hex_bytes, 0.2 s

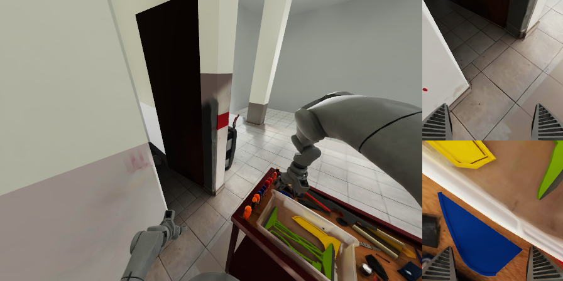R 439 644 477, 0 100 5, -99 0 13, 104. L -213 844 391, -1 86 51, 100 0 2, 119. Base. Camera 662, 0 50 87, 100 0 0

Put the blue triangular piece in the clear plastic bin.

8227FB82C80180780220E800800800800800800027800800800
